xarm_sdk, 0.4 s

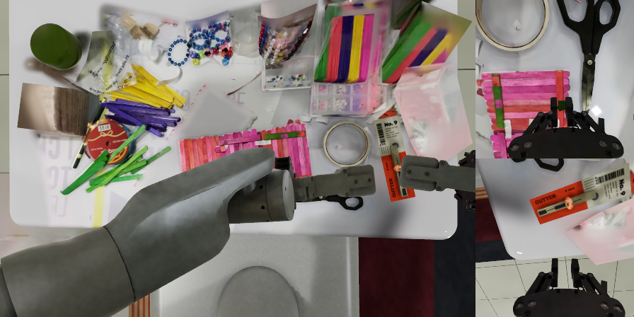R 267 -330 95, 0 0 -100, 99 -13 0, 17. L 261 -70 28, 1 -27 -96, -99 -10 1, 10. Camera 304 -2 706, 0 4 -100, 0 -100 -4
right.set_servo_cartesian([267.0, -330.1, 95.3, 179.9, 0.2, 82.3])
right.set_gripper_position(209)
left.set_servo_cartesian([260.6, -70.3, 28.5, 179.2, -15.5, -83.9])
left.set_gripper_position(124)

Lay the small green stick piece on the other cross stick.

right.set_servo_cartesian([266.9, -330.3, 95.3, 180.0, 0.2, 82.3])
right.set_gripper_position(193)
left.set_servo_cartesian([261.6, -68.8, 18.5, 179.3, -15.2, -83.8])
left.set_gripper_position(93)
